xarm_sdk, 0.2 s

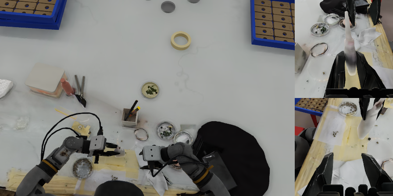R 202 -23 111, -16 73 -66, 98 20 -1, 46. L 231 76 108, 8 -92 -39, -99 -10 2, 16. Camera 39 -40 1030, 42 2 -91, 11 -99 2
right.set_servo_cartesian([202.4, -23.1, 110.7, -179.0, -48.7, 100.6])
right.set_gripper_position(474)
left.set_servo_cartesian([231.0, 75.7, 108.4, 176.6, -67.0, -81.2])
left.set_gripper_position(170)

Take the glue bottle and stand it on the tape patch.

right.set_servo_cartesian([210.7, -28.4, 109.8, -179.1, -52.2, 96.3])
right.set_gripper_position(481)
left.set_servo_cartesian([227.8, 58.6, 109.1, 179.0, -67.4, -86.0])
left.set_gripper_position(112)
